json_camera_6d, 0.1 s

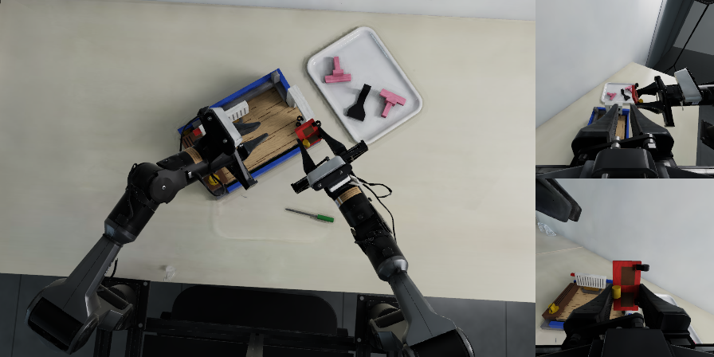R 88 -79 1093, -48 -81 33, 84 -53 -9, 42. L -20 -83 1000, 75 -41 52, 55 83 -13, 21. Camera 1315, 0 -14 -99
{"right": {"position": [0.088, -0.079, 1.093], "rotation": [-0.250, -0.233, -0.940, 0.842, -0.531, -0.092], "gripper": 0.042}, "left": {"position": [-0.020, -0.083, 1.000], "rotation": [0.375, -0.384, -0.844, 0.546, 0.827, -0.134], "gripper": 0.021}}

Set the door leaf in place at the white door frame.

{"right": {"position": [0.066, -0.099, 1.040], "rotation": [-0.181, 0.047, -0.982, 0.810, -0.559, -0.176], "gripper": 0.000}, "left": {"position": [-0.005, -0.088, 0.991], "rotation": [0.340, -0.357, -0.870, 0.545, 0.829, -0.128], "gripper": 0.021}}
